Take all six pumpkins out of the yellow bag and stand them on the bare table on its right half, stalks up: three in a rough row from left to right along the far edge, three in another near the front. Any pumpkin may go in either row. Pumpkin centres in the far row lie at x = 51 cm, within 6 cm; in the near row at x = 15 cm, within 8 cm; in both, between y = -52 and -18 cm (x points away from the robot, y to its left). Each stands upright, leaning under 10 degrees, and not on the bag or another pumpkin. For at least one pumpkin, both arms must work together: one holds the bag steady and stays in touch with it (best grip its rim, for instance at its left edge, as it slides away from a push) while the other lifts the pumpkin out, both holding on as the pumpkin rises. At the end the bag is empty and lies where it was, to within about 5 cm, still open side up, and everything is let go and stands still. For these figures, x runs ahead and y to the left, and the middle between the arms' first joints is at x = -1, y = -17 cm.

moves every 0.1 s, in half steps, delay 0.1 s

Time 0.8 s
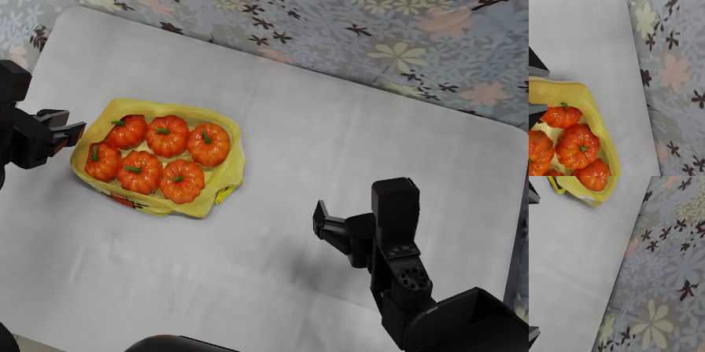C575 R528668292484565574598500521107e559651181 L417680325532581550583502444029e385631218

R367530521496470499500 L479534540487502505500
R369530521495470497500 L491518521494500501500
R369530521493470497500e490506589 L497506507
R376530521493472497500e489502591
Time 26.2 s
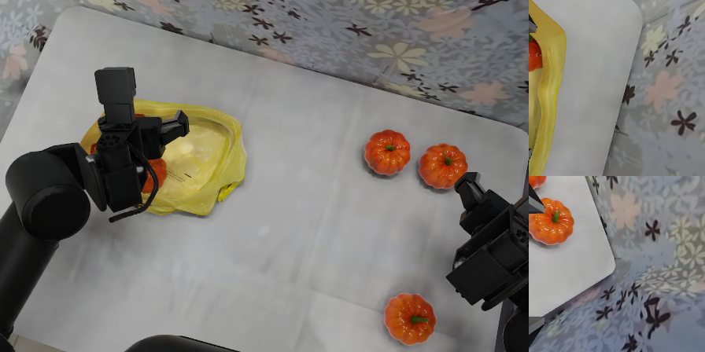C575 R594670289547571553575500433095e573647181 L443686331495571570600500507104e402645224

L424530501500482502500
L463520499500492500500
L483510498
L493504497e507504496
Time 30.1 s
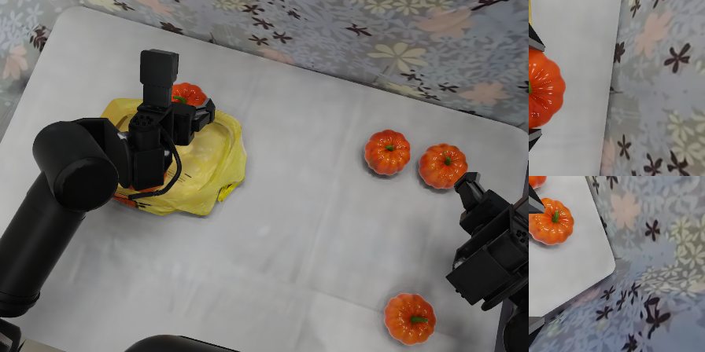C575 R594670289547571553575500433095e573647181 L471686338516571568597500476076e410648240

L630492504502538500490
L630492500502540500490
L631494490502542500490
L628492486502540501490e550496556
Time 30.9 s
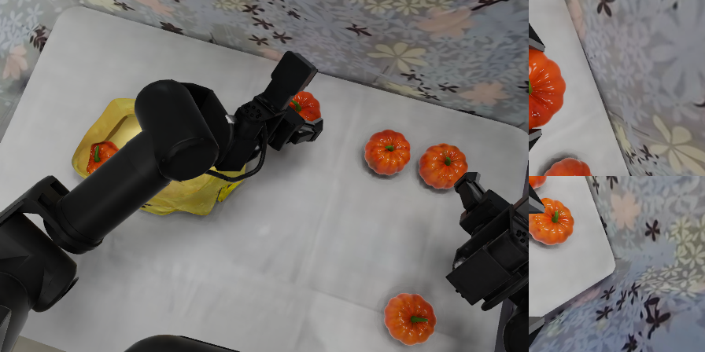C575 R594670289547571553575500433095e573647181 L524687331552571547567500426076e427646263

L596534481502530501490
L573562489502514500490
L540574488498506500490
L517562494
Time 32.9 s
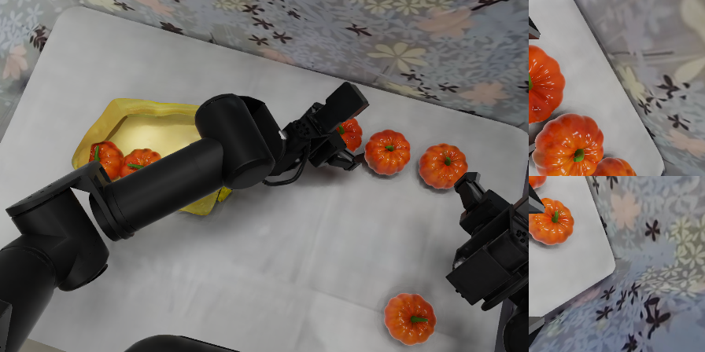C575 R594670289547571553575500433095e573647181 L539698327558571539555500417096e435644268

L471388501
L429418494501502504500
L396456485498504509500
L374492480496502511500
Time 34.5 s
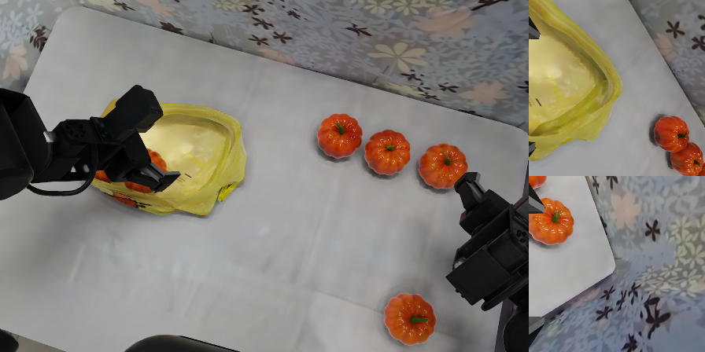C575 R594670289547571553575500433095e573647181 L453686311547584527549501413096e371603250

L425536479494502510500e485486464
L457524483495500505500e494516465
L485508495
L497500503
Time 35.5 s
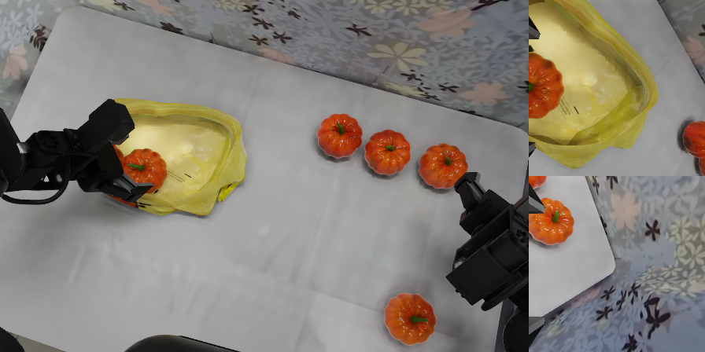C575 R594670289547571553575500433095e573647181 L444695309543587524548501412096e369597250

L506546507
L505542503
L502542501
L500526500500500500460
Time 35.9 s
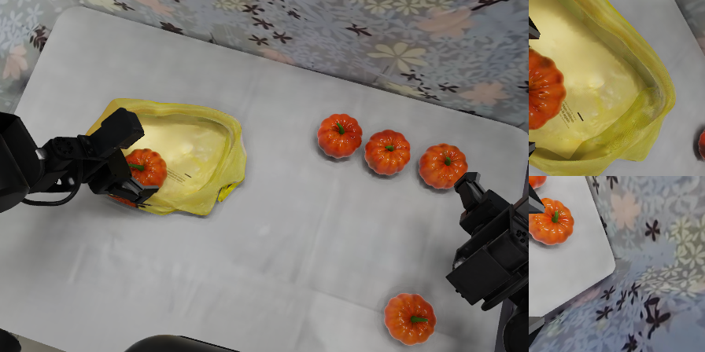C575 R594670289547571553575500433095e573647181 L445704310544587524548501412096e371605249

L500510498500500500460
L500500500500500500464
L500502500500500500474
L500502500500500500475
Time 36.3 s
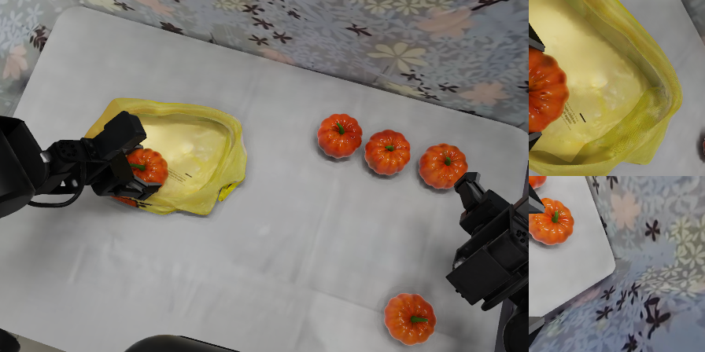C575 R594670289547571553575500433095e573647181 L445705310544586524548501412076e371606249

L500502500500500500475
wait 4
L501470496
L507438494
L539412481502510501490
L565408460502518501490
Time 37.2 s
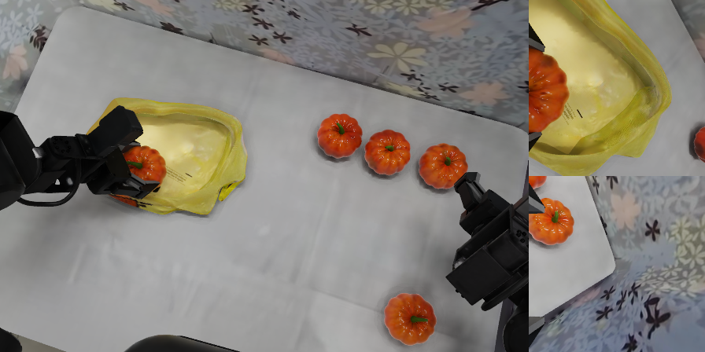C575 R594670289547571553575500433095e573647181 L447695308543587524547501412076e370603251

L595438441500528498490
L610472433500534498490
L627486429501532496490
L628486433503534495490
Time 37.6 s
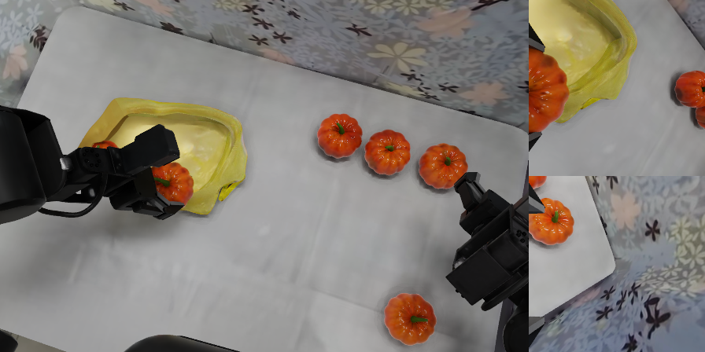C575 R594670289547571553575500433095e573647181 L466689295546588514528501404076e375610253

L627488429501534496490
L623490430501534498490
L622490426501534496490
L620490426501534496490
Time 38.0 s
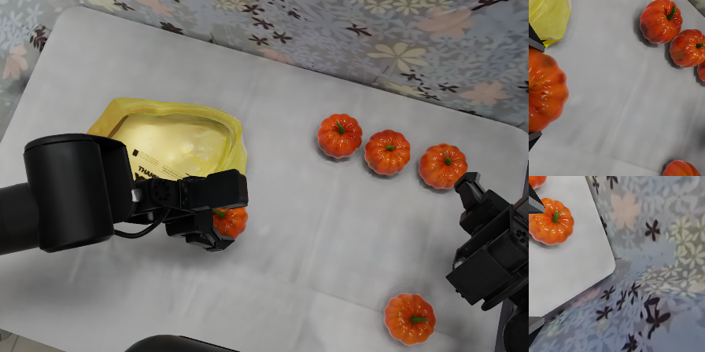C575 R594670289547571553575500433095e573647181 L491688281549587503505501400076e391628259

L618492425500536498490
L618494427500536500490
L615498430502534500490
L615498430501534498490
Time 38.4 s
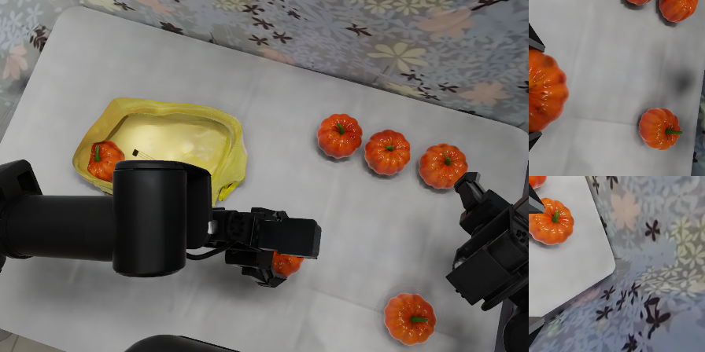C575 R594670289547571553575500433095e573647181 L515687265549587491481501402076e413637269

L611502431500534500490
L612504433502536500490
L593534443502528500490
L577566453502518500490
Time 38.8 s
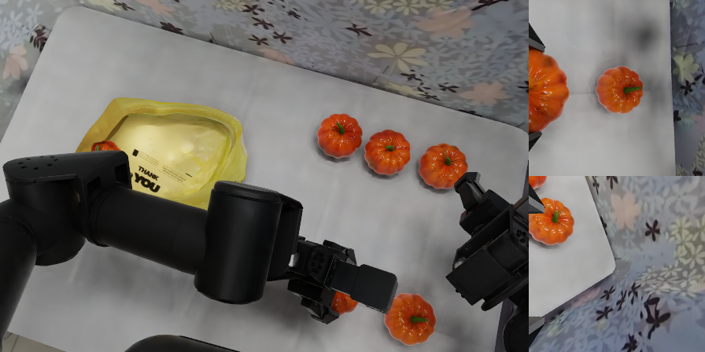C575 R594670289547571553575500433095e573647181 L537690252547586480459501409076e435639275

L537578473501508504490
L514570489
L502550500
L499532496
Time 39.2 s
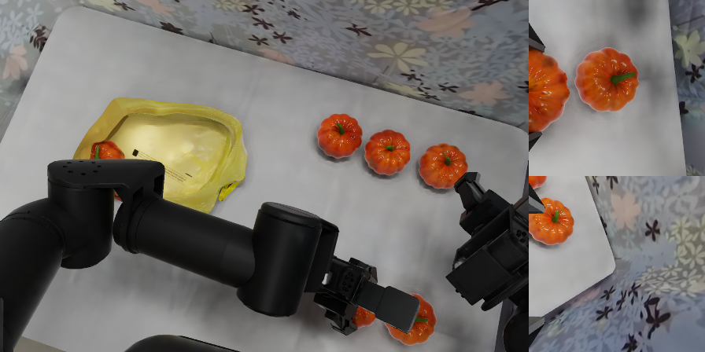C575 R594670289547571553575500433095e573647181 L542704248544587479455501411076e442640274

L501512498500500498521
L502502500500500498521
L500500500500500500518
L500500502500500500506
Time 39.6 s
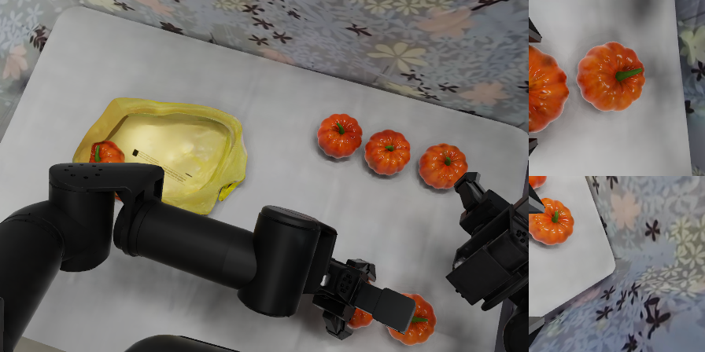C575 R594670289547571553575500433095e573647181 L542705248545587478455501411095e442640273

hold
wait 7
L500468500
L500440500
L495404505
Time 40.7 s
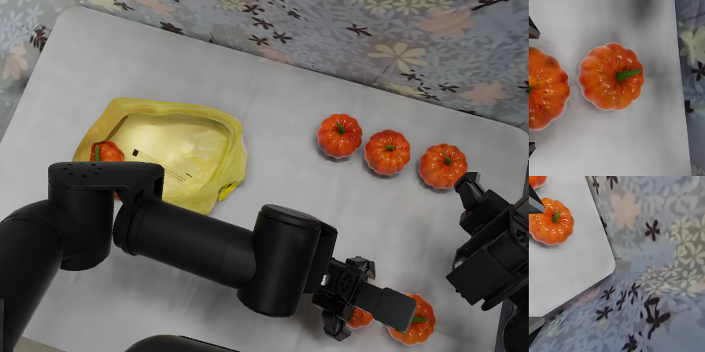C575 R594670289547571553575500433095e573647181 L542700248544587478455501411096e441639275

L485384508
L450410532501496498508
L417446550502492500508
L391484563501488504506
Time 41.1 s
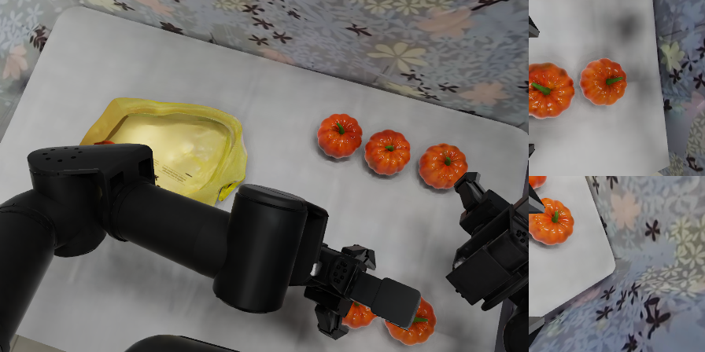C575 R594670289547571553575500433095e573647181 L531684254545587480458501409102e433635278

L393494560500490502500
L387504560500490502500
L387502560500490502500
L387504560501490504500
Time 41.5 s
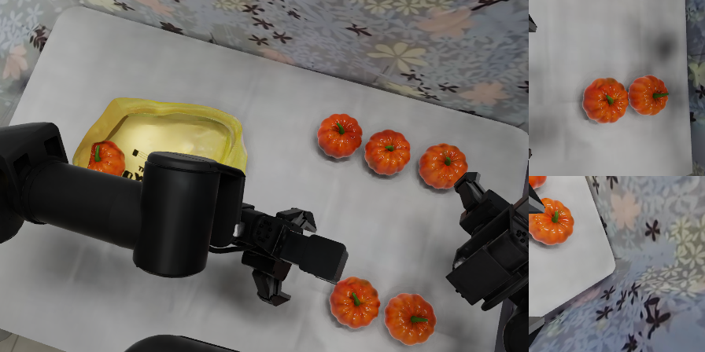C575 R594670289547571553575500433095e573647181 L509683267545588484464501407104e409626278

L387504560501490504500
L387504560500490502500
L385504562501490504500
L383506562501490504500
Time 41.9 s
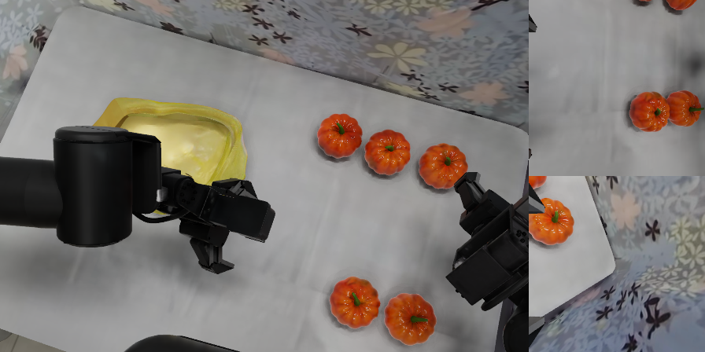C575 R594670289547571553575500433095e573647181 L487683279545588486470501405104e387611272

L386508564501490504500
L384510564501488506500
L384508564501488504500
L383506562499488504500
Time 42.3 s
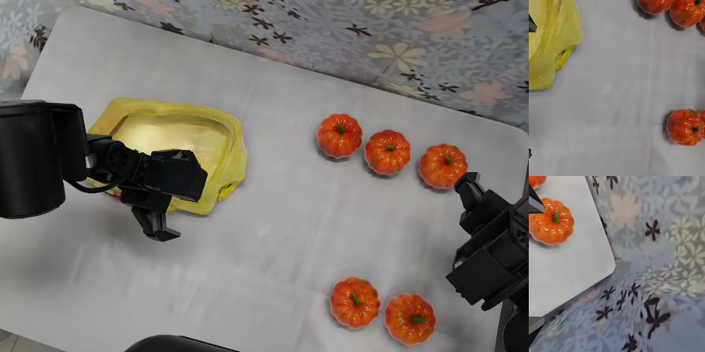C575 R594670289547571553575500433095e573647181 L464684291545589490476501403104e374596263

L381508563499488506500
L386508564501490504500
L383512562501488504500
L387520560501488504500
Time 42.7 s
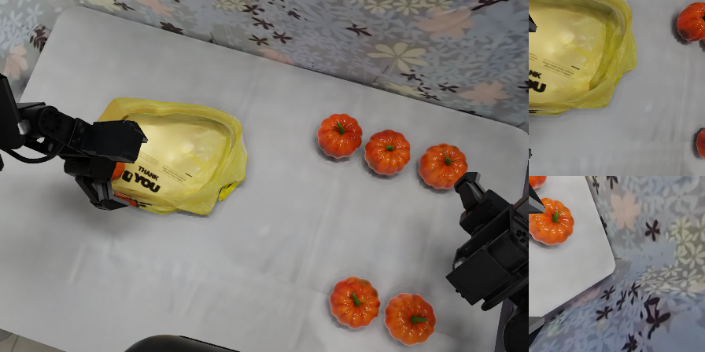C575 R594670289547571553575500433095e573647181 L441685304543590494483501402104e370586258

L392528556499490504500
L414530545499492502500
L438528533500492502500
L471518515
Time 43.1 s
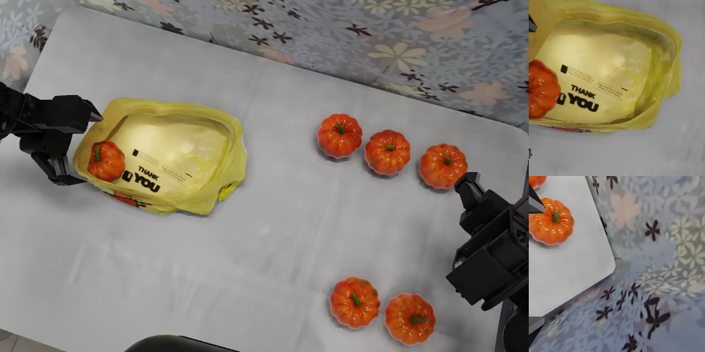C575 R594670289547571553575500433095e573647181 L424690314543590496488501401104e369585257

L488508503
hold
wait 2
L508520500500510500500
L517538502500520500500
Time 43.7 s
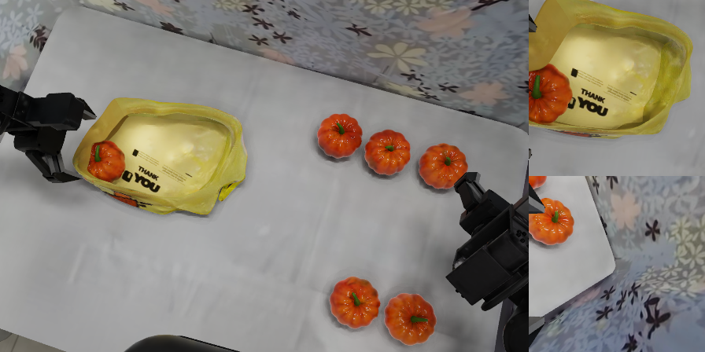C575 R594670289547571553575500433095e573647181 L423692314542591495486501401104e370588258

L516546500500514500500
L507544503
L500544502
L500544500
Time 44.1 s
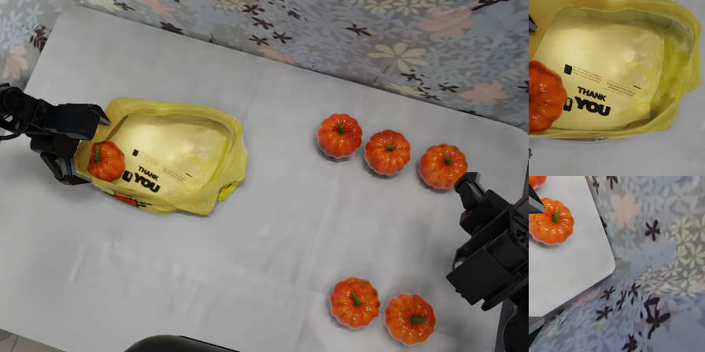C575 R594670289547571553575500433095e573647181 L425701315541591493479502402104e372595260

L500526498498498500460
L499510496498498500460
L498502499500500500460
L500502498500500500473
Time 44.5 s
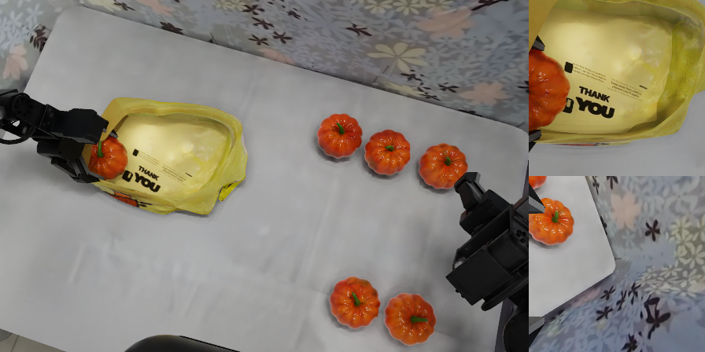C575 R594670289547571553575500433095e573647181 L425704314541591492480501402077e373598261

L500502498500500500475
L500502498500500500475
L500502498500500500475
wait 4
L524494507
L550484513
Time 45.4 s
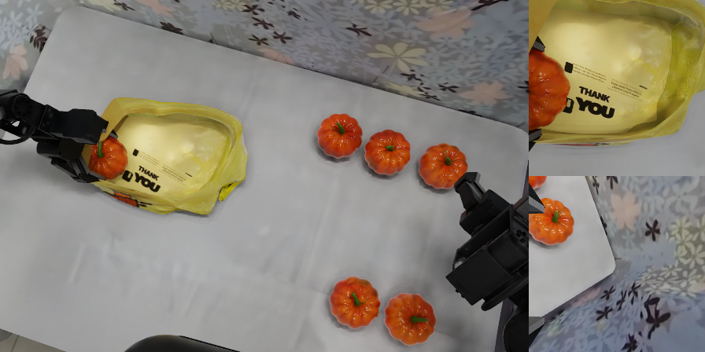C575 R594670289547571553575500433095e573647181 L426704315541591492480501402076e373597261

L556444509
L542406504
L557410480502504500490
L589430450501508498490
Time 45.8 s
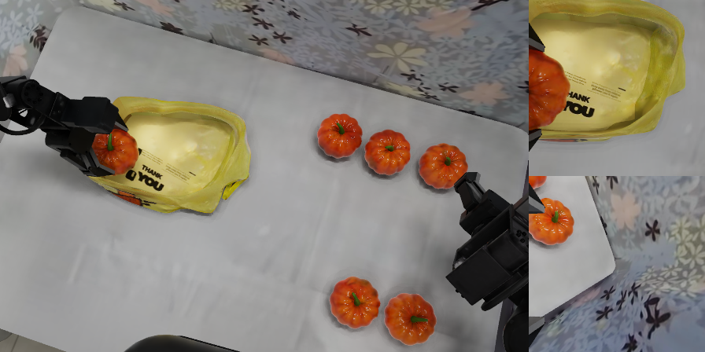C575 R594670289547571553575500433095e573647181 L436691314540591492480500402076e372594261

L610460427501512496490
L610482425501512498490
L615494420500512498490
L617494421500512498490
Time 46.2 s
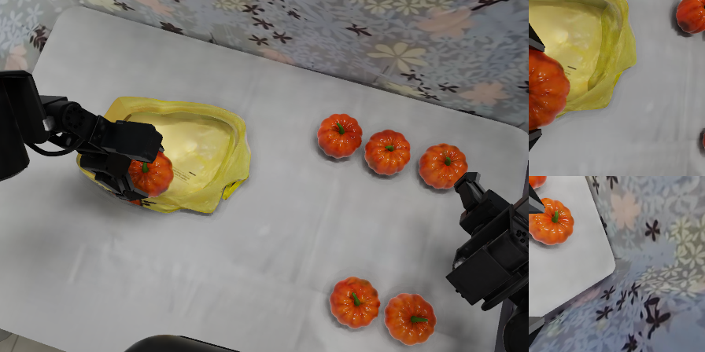C575 R594670289547571553575500433095e573647181 L457687298540591489473500404076e374598262

L615494422500512498490
L617492419501512496490
L616494417499512496490
L617494419500512498490
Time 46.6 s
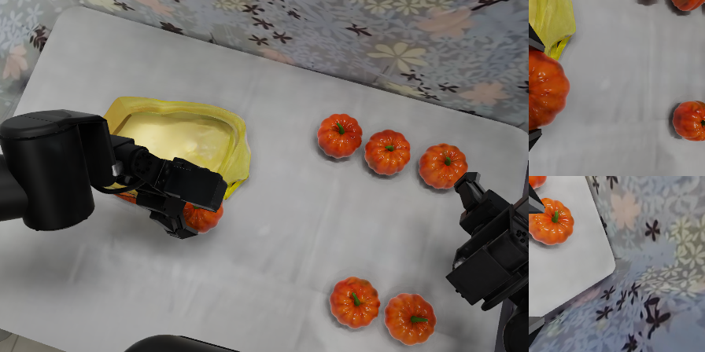C575 R594670289547571553575500433095e573647181 L479687283539591487467501406076e384614267

L615494420500512498490
L614492418499512496490e606586524
L612496418499512496490e618576520
L614500416500512498490
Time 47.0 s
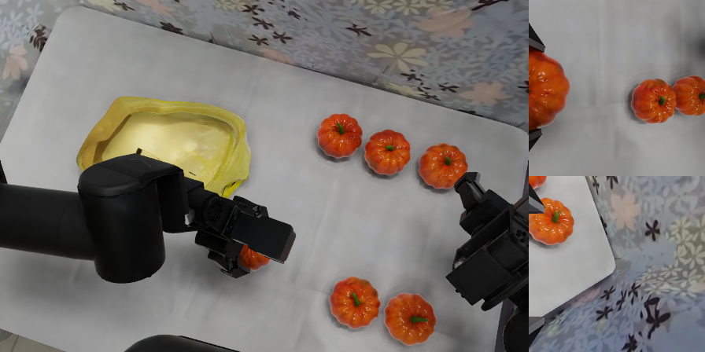C575 R594670289547571553575500433095e573647181 L502687267539591484460501408076e404630271

L595534432500510500490
L577564445500508500490
L540578468
L517570484
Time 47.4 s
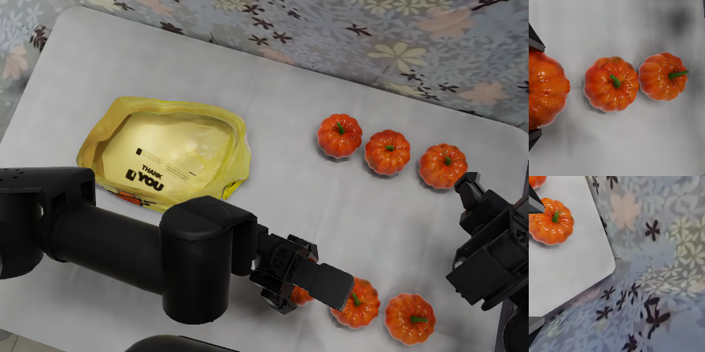C575 R594670289547571553575500433095e573647181 L518697255538591482455501411076e420640270

L502550500
L500532500
L500512502500500500521
L500504502500500500521
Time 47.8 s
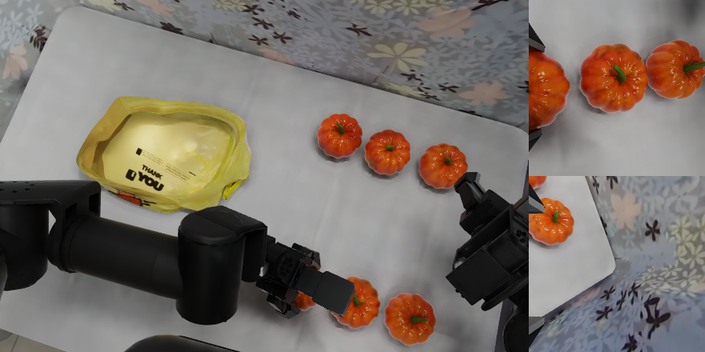C575 R594670289547571553575500433095e573647181 L518704255538591482456501410078e421642268

L500502502500500500518
L500500502500500500506
hold
hold
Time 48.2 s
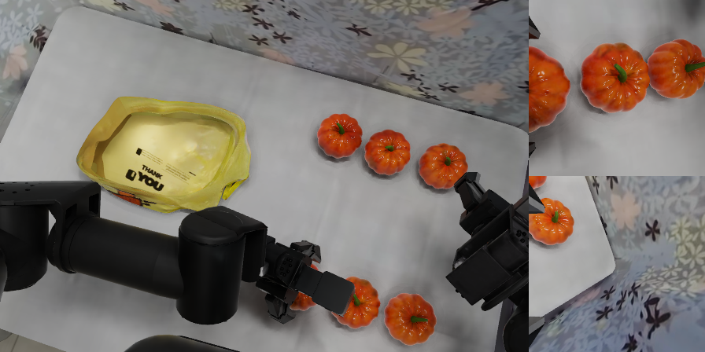C575 R594670289547571553575500433095e573647181 L518704255538591482456501410096e421641268

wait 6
L500466500
L500434500
L489400515501496496500
L471384527501492494500
L437408554504474489500
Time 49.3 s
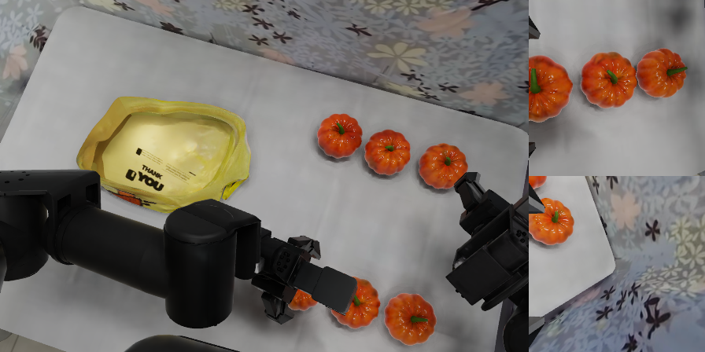C575 R594670289547571553575500433095e573647181 L514687257539591482458500409096e416639268

L414438572503460485500
L390466575499454488500
L393472577501454487500
L389476578500454490500
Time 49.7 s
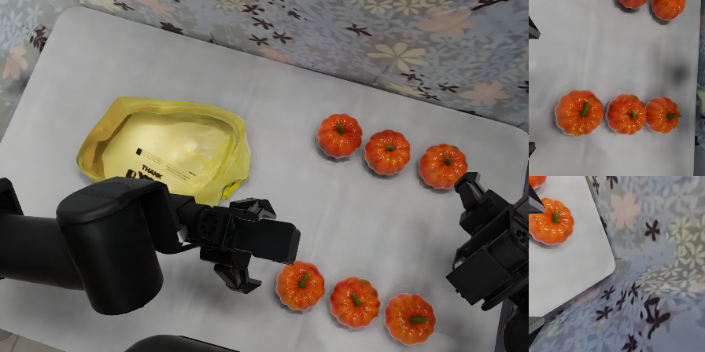C575 R594670289547571553575500433095e573647181 L496677273551586497487505401096e396634256

L387476578499456488500
L385476580501454487500
L379480580500454490500
L381478579500454490500
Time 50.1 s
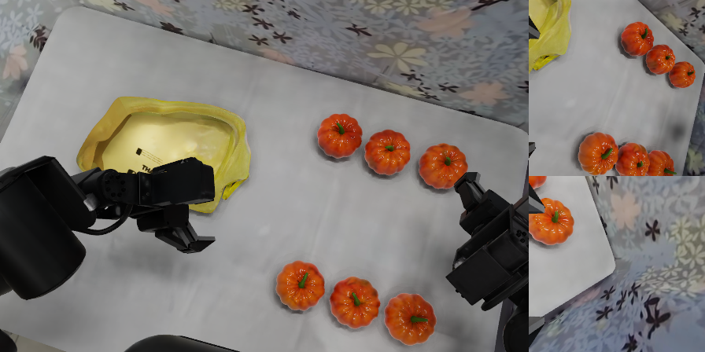C575 R594670289547571553575500433095e573647181 L475672289558580514517504402096e383630233

L380480584500452490500
L387480578500454490500
L391478577502458489500
L419482558502468491500
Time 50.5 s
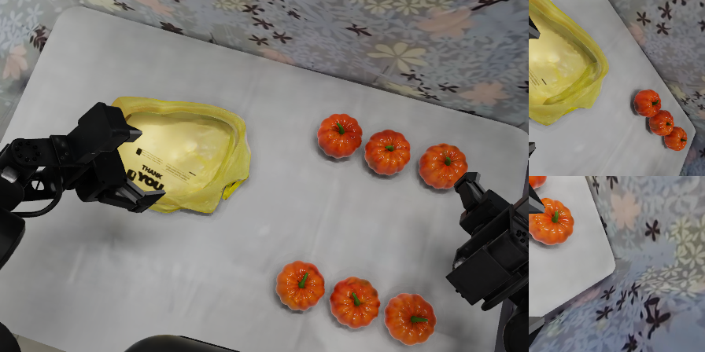C575 R594670289547571553575500433095e573647181 L453667305557576531546502411096e384631218

L440488543501476496500
L472494519500488498500
L490498509
hold
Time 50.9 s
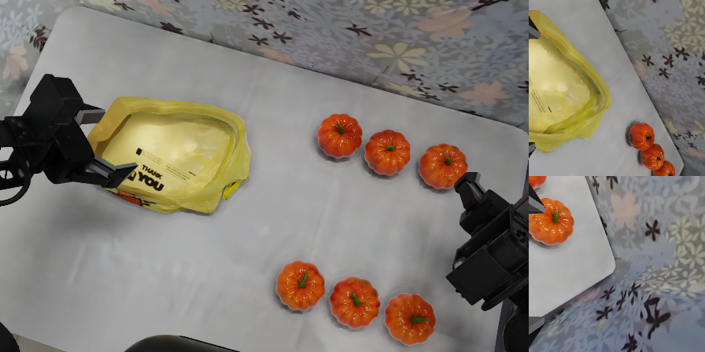C575 R594670289547571553575500433095e573647181 L445665310555574538555501417096e387632215

hold
hold
hold
hold
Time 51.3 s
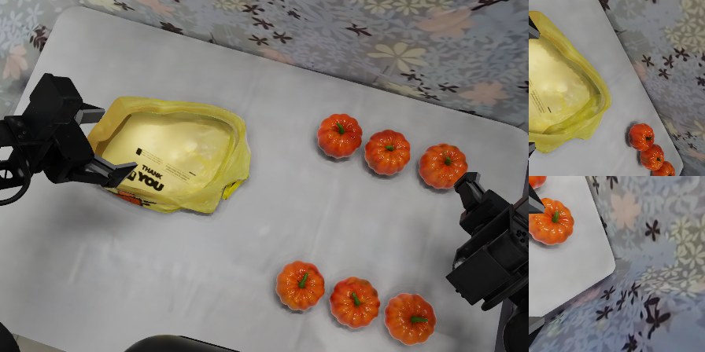C575 R594670289547571553575500433095e573647181 L445665310555574538556501417096e387633215

hold
hold
hold
hold
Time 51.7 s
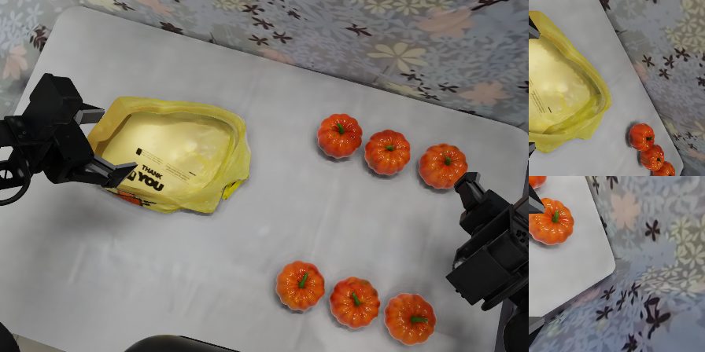C575 R594670289547571553575500433095e573647181 L445666310555574538556501417096e387633215

hold
hold
hold
hold
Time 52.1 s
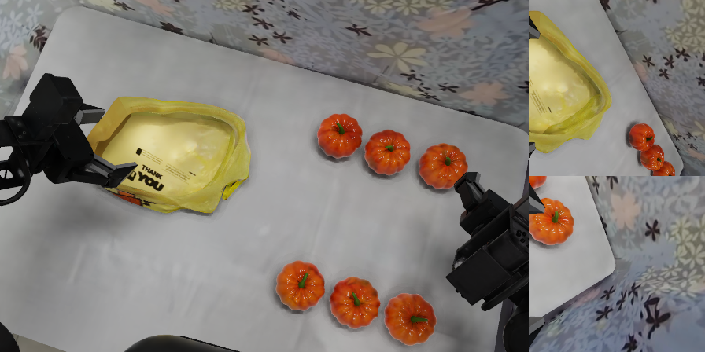C575 R594670289547571553575500433095e573647181 L445666310555574538556501417096e387633215

done
